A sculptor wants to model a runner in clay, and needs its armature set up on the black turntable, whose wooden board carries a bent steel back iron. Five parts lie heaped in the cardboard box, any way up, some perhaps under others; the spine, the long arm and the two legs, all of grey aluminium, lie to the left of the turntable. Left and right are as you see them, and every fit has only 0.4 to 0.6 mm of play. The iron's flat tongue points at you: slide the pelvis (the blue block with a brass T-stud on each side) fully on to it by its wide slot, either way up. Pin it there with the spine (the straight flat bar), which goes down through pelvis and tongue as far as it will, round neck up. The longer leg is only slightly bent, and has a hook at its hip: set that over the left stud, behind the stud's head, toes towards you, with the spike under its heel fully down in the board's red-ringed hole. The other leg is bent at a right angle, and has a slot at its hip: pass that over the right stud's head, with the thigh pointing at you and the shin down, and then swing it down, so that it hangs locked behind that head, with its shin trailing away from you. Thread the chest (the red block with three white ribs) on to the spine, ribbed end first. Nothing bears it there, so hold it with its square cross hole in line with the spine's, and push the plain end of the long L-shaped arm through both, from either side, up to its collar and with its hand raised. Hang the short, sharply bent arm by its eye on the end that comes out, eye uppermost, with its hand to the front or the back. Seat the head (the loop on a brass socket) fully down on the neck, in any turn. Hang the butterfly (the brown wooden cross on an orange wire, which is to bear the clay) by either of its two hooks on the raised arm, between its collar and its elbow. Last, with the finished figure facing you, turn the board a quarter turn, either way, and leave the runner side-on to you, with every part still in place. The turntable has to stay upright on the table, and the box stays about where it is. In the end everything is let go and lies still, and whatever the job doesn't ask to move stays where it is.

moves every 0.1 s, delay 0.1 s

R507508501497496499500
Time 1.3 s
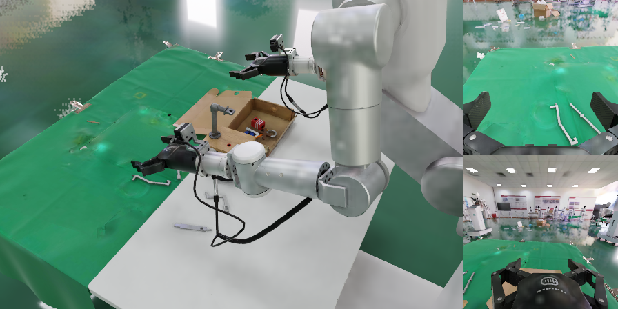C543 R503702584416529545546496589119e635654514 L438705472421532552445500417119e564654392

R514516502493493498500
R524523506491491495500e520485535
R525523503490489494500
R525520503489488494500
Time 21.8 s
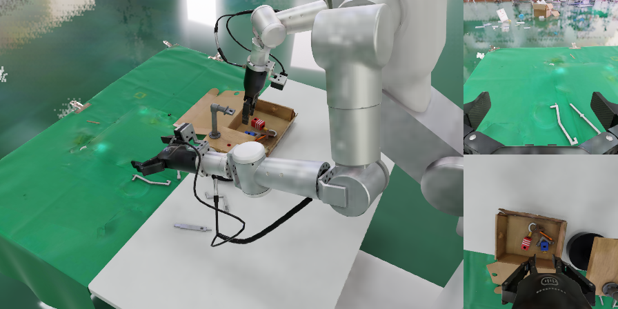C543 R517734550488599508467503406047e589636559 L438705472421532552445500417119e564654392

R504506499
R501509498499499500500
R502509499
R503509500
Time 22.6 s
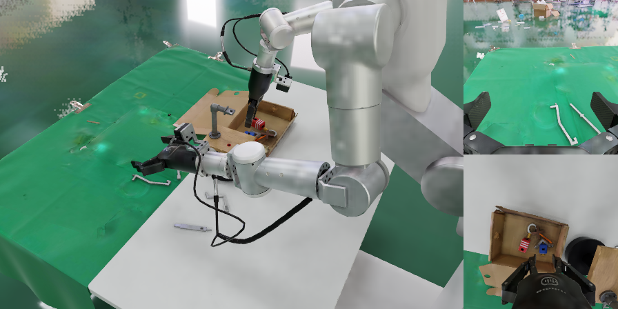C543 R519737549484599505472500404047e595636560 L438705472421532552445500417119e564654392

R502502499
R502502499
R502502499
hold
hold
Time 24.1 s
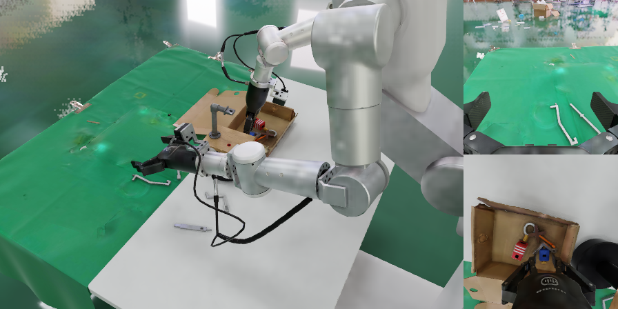C543 R517752550485599505471500404047e592641555 L438705472421532552445500417119e564654392

R500501500500500500469
R500500500500500500477
R500500501500500500488
R500500501500500500488
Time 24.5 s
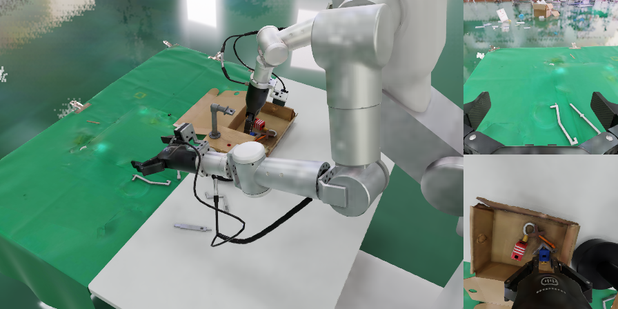C543 R517752550485599505471500404029e592641555 L438705472421532552445500417119e564654392

R500500500500500500488
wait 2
R493499504
R487498509
R483490511
R484481511
R489472506
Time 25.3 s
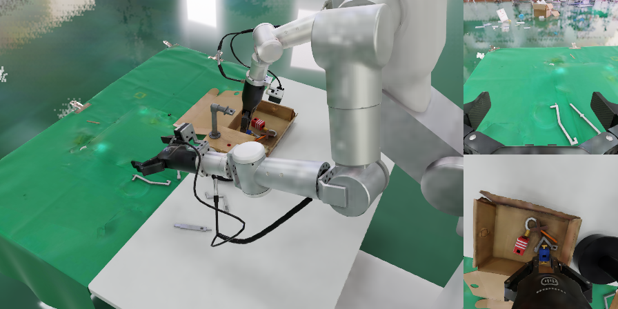C543 R513750553485599505471500404030e589639555 L438705472421532552445500417119e564654392

R494468502
R497479501
R497491500
R499498500
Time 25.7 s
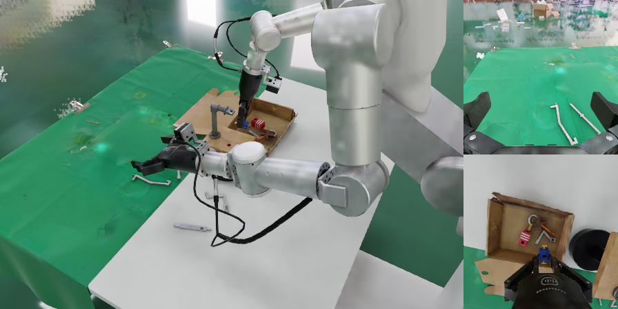C543 R511741554485599505471500404030e588637558 L438705472421532552445500417119e564654392

hold
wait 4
R513497492499496501490
R525494484497493501490
R534494480497490501490
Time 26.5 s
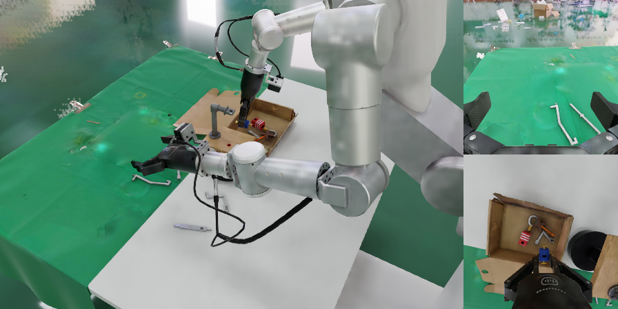C543 R514740552483599503474499404030e591636559 L438705472421532552445500417119e564654392

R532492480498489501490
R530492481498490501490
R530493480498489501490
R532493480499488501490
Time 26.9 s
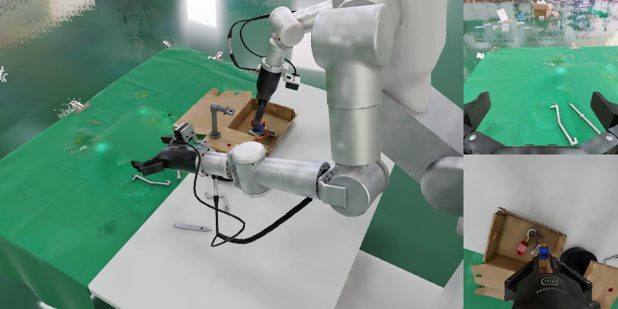C543 R527736544482598497490495401020e605633564 L438705472421532552445500417119e564654392

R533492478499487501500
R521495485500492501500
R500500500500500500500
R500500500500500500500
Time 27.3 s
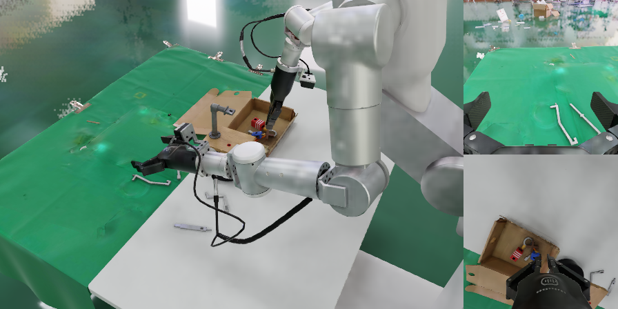C543 R535734539481598495500495400017e612631566 L438705472421532552445500417119e564654392

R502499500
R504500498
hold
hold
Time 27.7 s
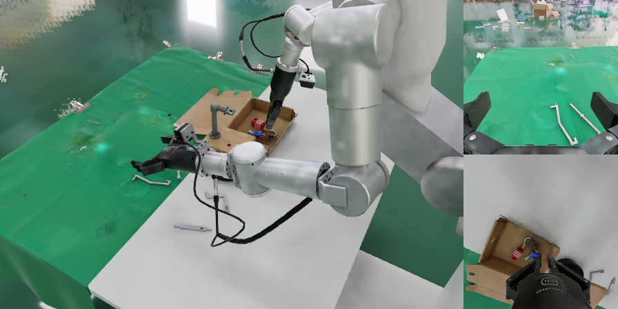C543 R535734539481598495501495400017e612631566 L438705472421532552445500417119e564654392

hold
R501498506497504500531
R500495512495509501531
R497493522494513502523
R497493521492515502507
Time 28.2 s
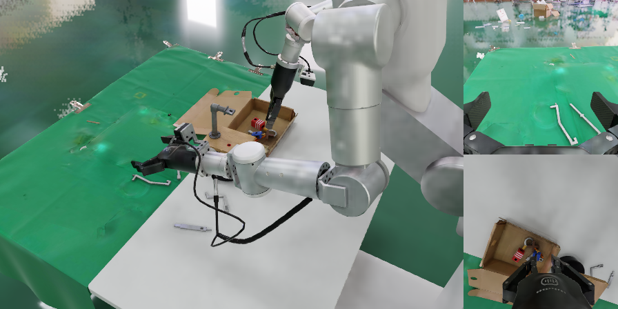C543 R535732541479597491493489401044e614629567 L438705472421532552445500417119e564654392

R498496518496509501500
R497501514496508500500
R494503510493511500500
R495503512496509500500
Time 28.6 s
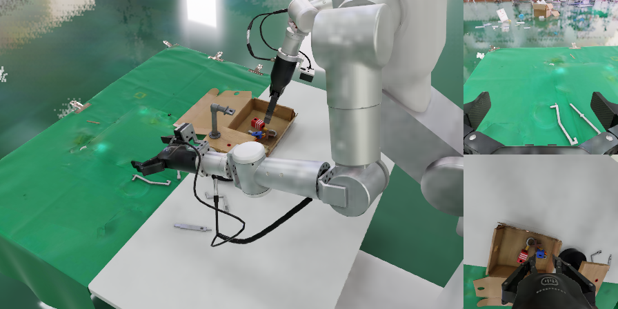C543 R534731546477596485478480404048e617626568 L438705472421532552445500417119e564654392

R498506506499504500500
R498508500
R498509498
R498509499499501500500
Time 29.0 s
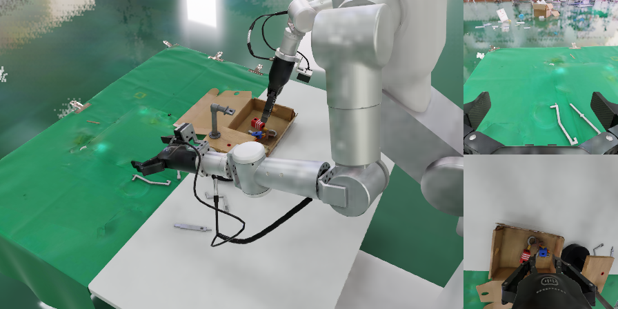C543 R532734549476596485473478406048e617627568 L438705472421532552445500417119e564654392

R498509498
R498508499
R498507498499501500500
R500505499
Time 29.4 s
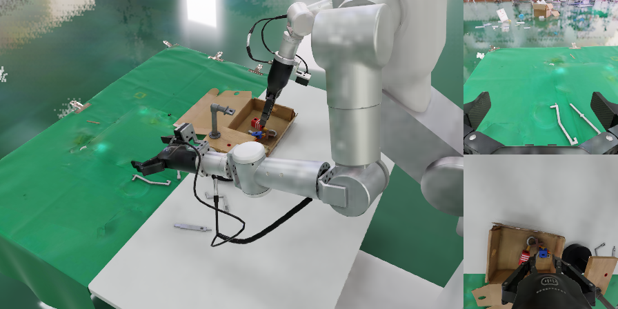C543 R531736549475596484472477407048e616629567 L438705472421532552445500417119e564654392

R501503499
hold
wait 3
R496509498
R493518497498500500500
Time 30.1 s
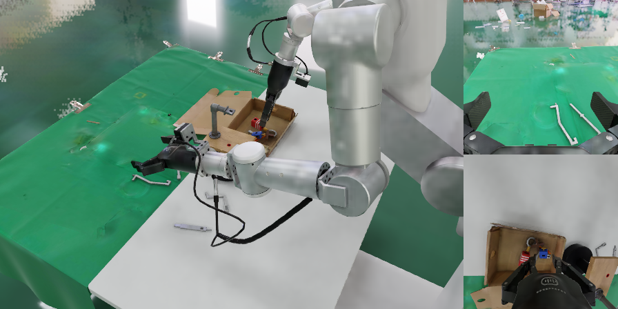C543 R531738548475595484471477407048e616630566 L438705472421532552445500417119e564654392

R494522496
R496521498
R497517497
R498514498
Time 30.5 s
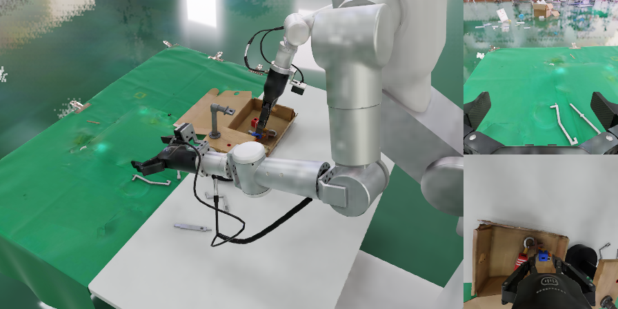C543 R528745547475595482471475407048e612633564 L438705472421532552445500417119e564654392

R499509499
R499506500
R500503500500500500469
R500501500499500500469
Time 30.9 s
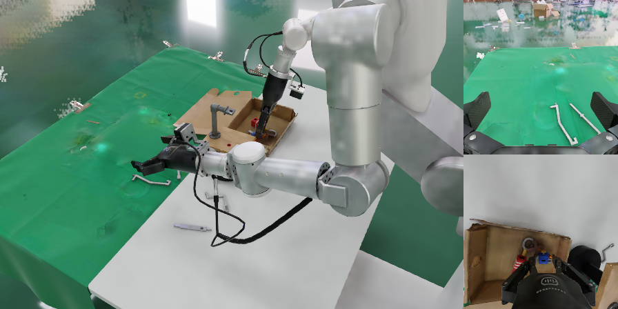C543 R528749546475595482471475408044e610635563 L438705472421532552445500417119e564654392

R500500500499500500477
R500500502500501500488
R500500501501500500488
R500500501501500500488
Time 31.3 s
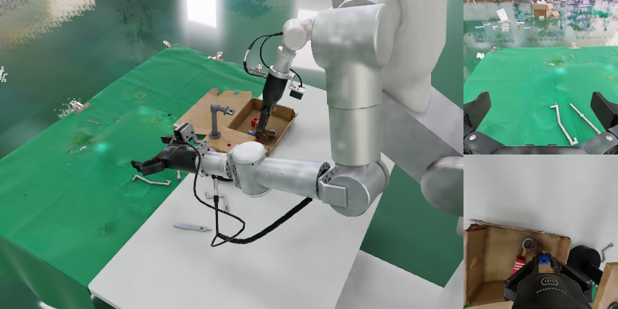C543 R528749547475595482471475408029e610635562 L438705472421532552445500417119e564654392

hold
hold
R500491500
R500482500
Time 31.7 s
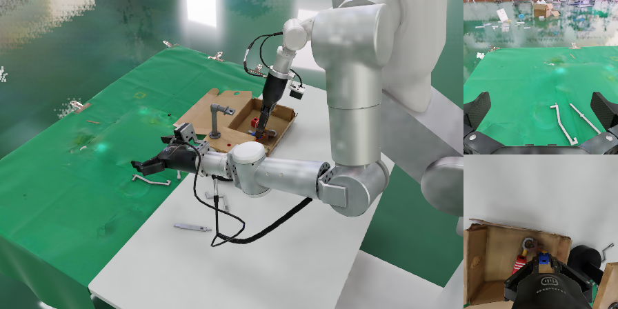C543 R528748546475595482471475408029e611635563 L438705472421532552445500417119e564654392

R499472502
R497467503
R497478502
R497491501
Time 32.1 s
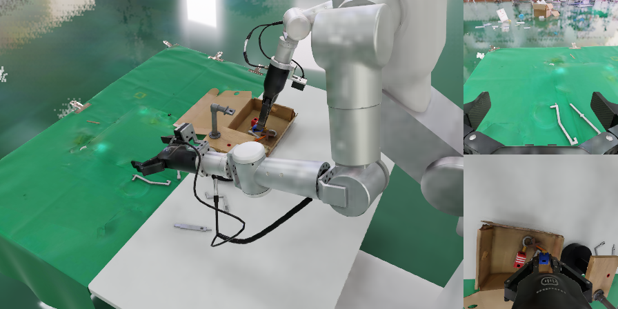C543 R528739546475595482471475408029e613631565 L438705472421532552445500417119e564654392

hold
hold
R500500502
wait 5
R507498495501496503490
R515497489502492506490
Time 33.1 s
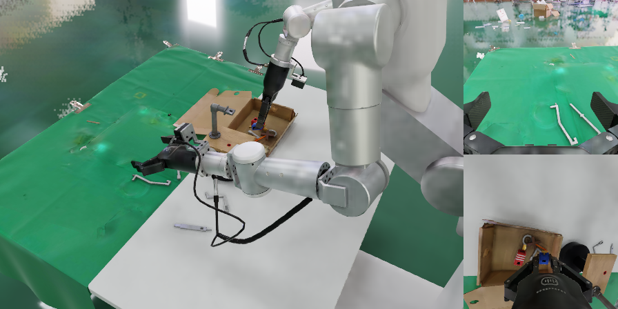C543 R528737546474595482472475407029e614630566 L438705472421532552445500417119e564654392

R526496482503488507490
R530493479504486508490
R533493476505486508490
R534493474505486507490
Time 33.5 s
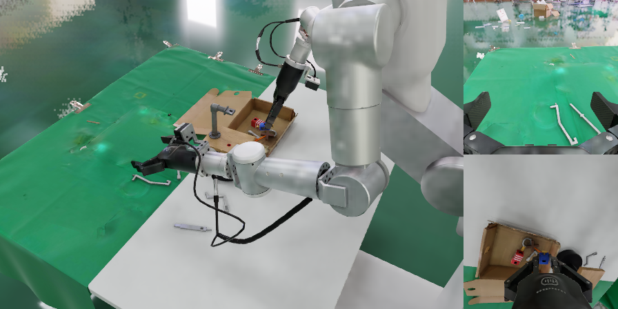C543 R536734542466593484491480403029e626625567 L438705472421532552445500417119e564654392

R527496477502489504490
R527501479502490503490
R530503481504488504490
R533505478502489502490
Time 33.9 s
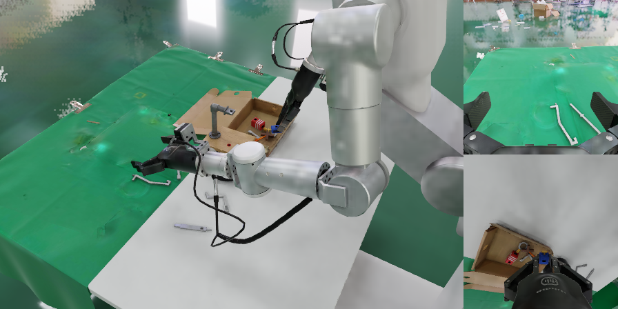C543 R546733535461591484509486401029e636619567 L438705472421532552445500417119e564654392

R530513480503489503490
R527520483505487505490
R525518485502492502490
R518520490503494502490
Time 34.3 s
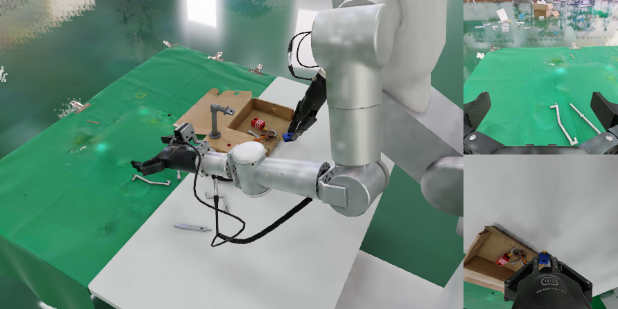C543 R556737529459589483526494404029e642616564 L438705472421532552445500417119e564654392

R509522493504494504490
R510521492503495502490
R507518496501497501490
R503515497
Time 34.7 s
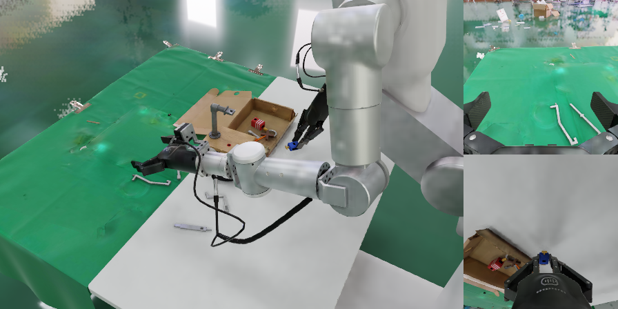C543 R559745527456589485534500406029e644620561 L438705472421532552445500417119e564654392

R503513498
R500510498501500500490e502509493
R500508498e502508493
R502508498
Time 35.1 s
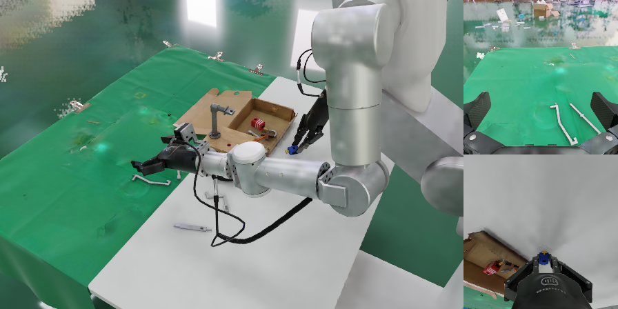C543 R560749526456588485534501406029e644623559 L438705472421532552445500417119e564654392

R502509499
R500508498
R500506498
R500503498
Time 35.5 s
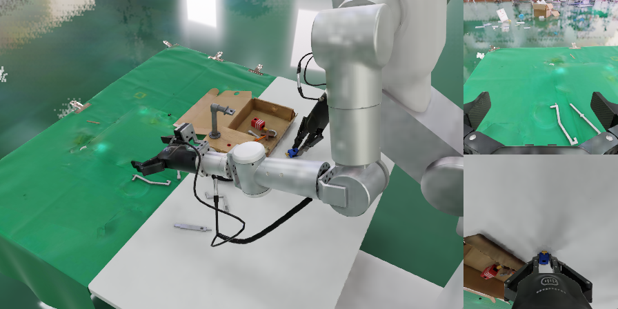C543 R560752526456589485534501406029e644625558 L438705472421532552445500417119e564654392

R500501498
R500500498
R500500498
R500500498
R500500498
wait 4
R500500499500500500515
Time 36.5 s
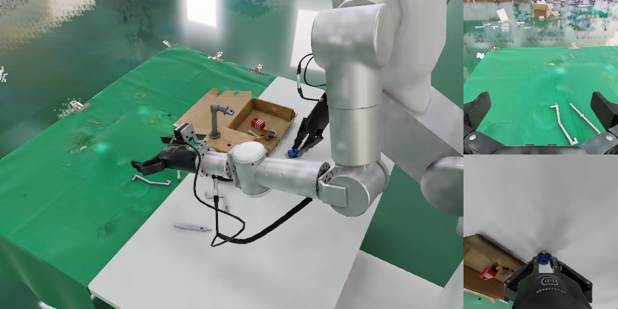C543 R560753526456589485534501406029e644625558 L438705472421532552445500417119e564654392

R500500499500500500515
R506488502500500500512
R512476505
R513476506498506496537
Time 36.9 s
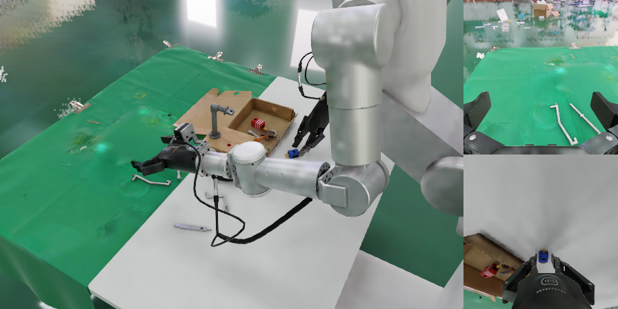C543 R561750526456588485534501406042e645624558 L438705472421532552445500417119e564654392

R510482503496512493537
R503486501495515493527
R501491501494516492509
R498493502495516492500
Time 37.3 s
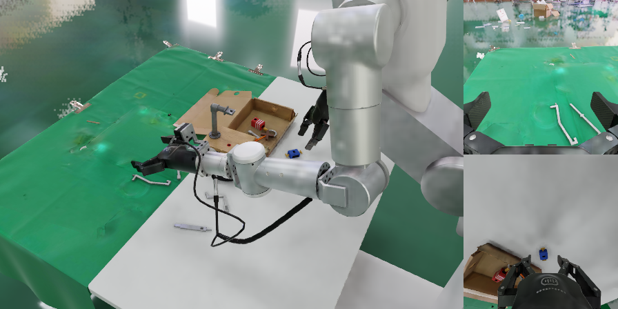C543 R565743527462592486516492402078e647618560 L438705472421532552445500417119e564654392

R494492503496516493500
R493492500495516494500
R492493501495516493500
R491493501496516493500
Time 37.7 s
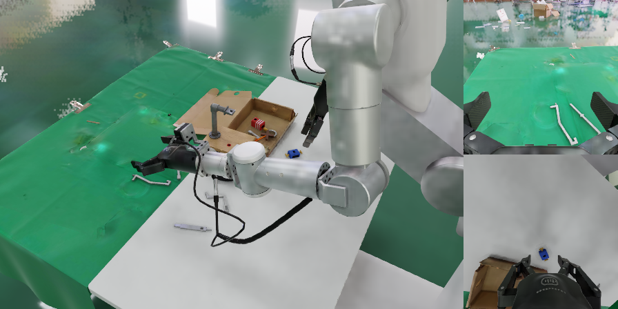C543 R565741528472595487488483402078e644622559 L438705472421532552445500417119e564654392

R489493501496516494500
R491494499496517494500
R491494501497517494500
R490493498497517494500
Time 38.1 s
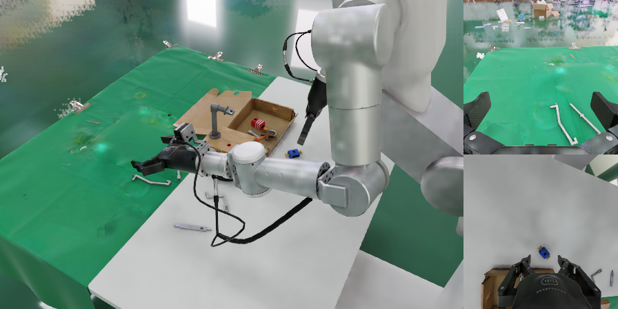C543 R563740528477597488465480408078e641627558 L438705472421532552445500417119e564654392

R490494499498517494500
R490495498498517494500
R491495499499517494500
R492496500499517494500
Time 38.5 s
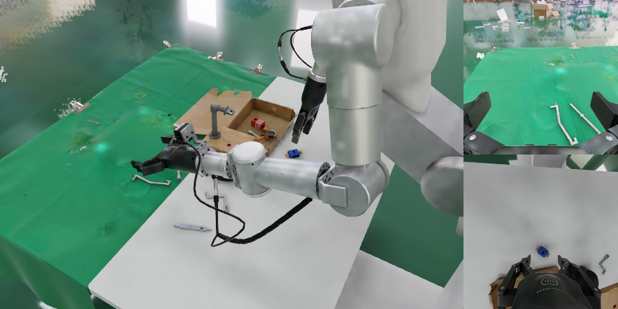C543 R561738527484598489441482421078e636635555 L438705472421532552445500417119e564654392

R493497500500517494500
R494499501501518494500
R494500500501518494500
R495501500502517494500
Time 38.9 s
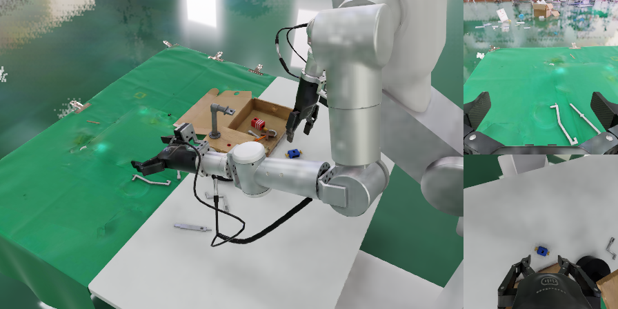C543 R560737526491599493422489439078e629642550 L438705472421532552445500417119e564654392

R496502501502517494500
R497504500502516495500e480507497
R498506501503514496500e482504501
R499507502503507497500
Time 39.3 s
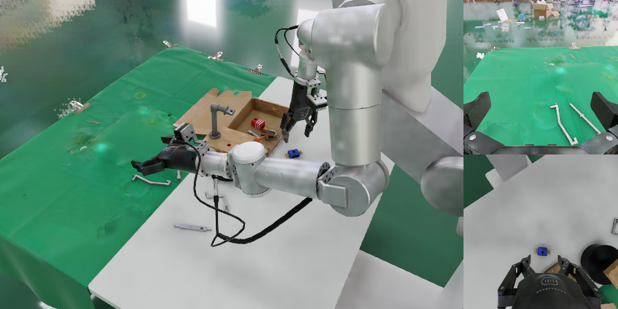C543 R559738526498600497408497460078e622647547 L438705472421532552445500417119e564654392

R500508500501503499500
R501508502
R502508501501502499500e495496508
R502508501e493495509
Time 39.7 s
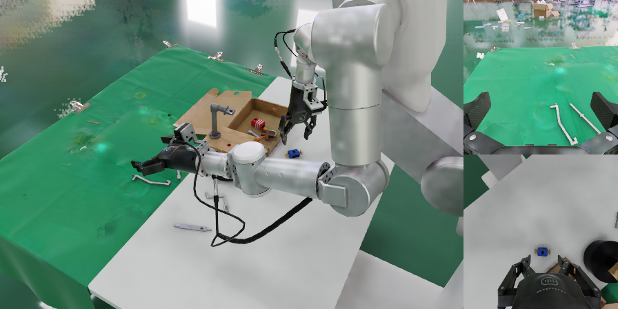C543 R558741526499600498406498465078e619648547 L438705472421532552445500417119e564654392

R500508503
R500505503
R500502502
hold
